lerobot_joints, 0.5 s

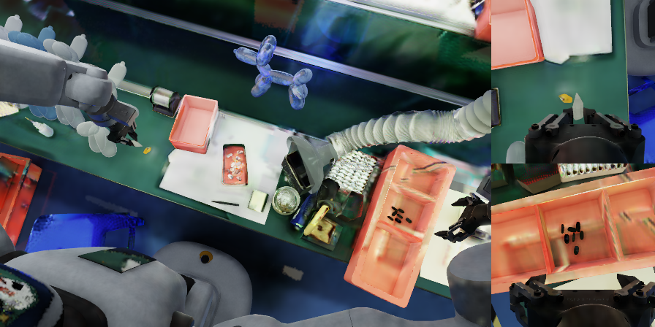R joints -125 -41 22 49 67 21 -63, 437 -671 150, 4 10 -99, 94 -35 0, 100. L joints 110 63 -39 -114 -66 18 31, 377 249 123, 0 -1 -100, -100 8 0, 16. Camera 144 -198 966, 31 11 -94, 33 -95 0
{"right_j1.pos": -124.6, "right_j2.pos": -41.1, "right_j3.pos": 21.7, "right_j4.pos": 48.6, "right_j5.pos": 67.3, "right_j6.pos": 21.4, "right_j7.pos": -63.4, "right_grip.pos": 99, "left_j1.pos": 109.5, "left_j2.pos": 63.2, "left_j3.pos": -39.0, "left_j4.pos": -113.9, "left_j5.pos": -65.9, "left_j6.pos": 18.0, "left_j7.pos": 31.4, "left_grip.pos": 16}

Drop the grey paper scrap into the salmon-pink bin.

{"right_j1.pos": -124.6, "right_j2.pos": -41.1, "right_j3.pos": 21.7, "right_j4.pos": 48.6, "right_j5.pos": 67.3, "right_j6.pos": 21.4, "right_j7.pos": -63.4, "right_grip.pos": 100, "left_j1.pos": 126.2, "left_j2.pos": 73.3, "left_j3.pos": -52.9, "left_j4.pos": -87.3, "left_j5.pos": -88.1, "left_j6.pos": 25.6, "left_j7.pos": 34.1, "left_grip.pos": 14}
